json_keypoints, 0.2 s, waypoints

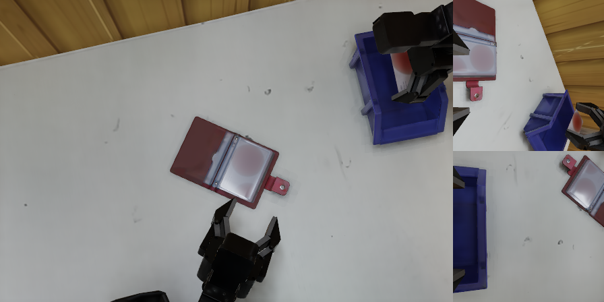R 422 -367 107, 1 35 -94, 100 -5 0, 85. L 253 -100 95, 67 -51 -54, -61 -79 0, 59. Camera 203 -48 954, 18 -4 -98, -23 -97 0
{"right": {"points": [420.6, -408.8, 219.2, 370.0, -364.5, 106.9, 474.4, -369.8, 106.4]}, "left": {"points": [173.1, -38.1, 159.9, 228.7, -130.9, 94.7, 277.2, -68.2, 94.9]}}

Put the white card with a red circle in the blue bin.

{"right": {"points": [422.8, -413.2, 219.5, 376.7, -369.8, 107.2, 471.0, -373.1, 106.8]}, "left": {"points": [174.3, -37.5, 165.1, 230.6, -130.9, 101.0, 279.3, -67.2, 101.0]}}
